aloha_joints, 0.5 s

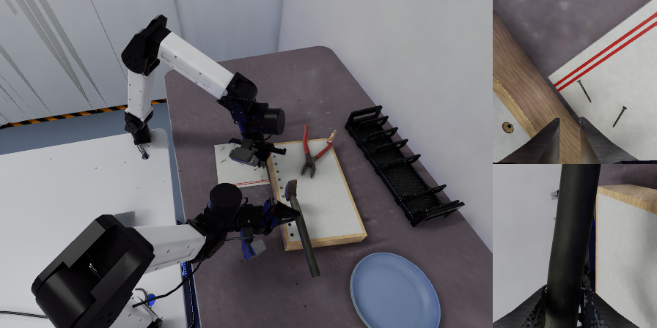R joints 38 92 31 47 43 104, 378 -149 134, 98 -9 -20, -19 10 -98, 21. L joints -34 112 86 -48 2 99, 358 54 66, 20 -19 -96, -71 65 -27, 12. Camera 209 -374 719, 13 55 -82, 97 -23 0
[-0.601, 1.954, 1.504, -0.832, 0.028, 1.722, 0.14, 0.666, 1.606, 0.535, 0.828, 0.755, 1.811, 0.24]

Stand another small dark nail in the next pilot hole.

[-0.669, 1.995, 1.508, -0.893, -0.220, 1.963, 0.14, 0.666, 1.606, 0.535, 0.828, 0.755, 1.811, 0.00]
